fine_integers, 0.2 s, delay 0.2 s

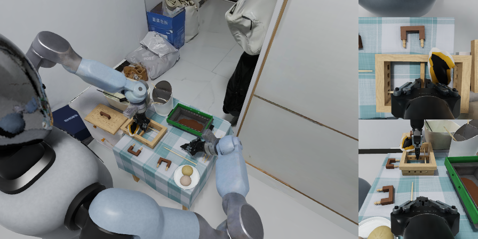R 482 -88 43, 0 77 -64, 100 -1 -1, 1. L 473 144 25, 0 1 -100, 1 100 1, 10. Camera -26 -387 1001, 53 33 -78, 52 -86 0
48216,-8764,4280,-17085,-16919,-7907,115,47274,14399,2462,168,31404,116,974

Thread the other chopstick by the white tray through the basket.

46692,-14274,4801,-17094,-17004,-7995,80,47263,14406,2457,161,31404,114,0
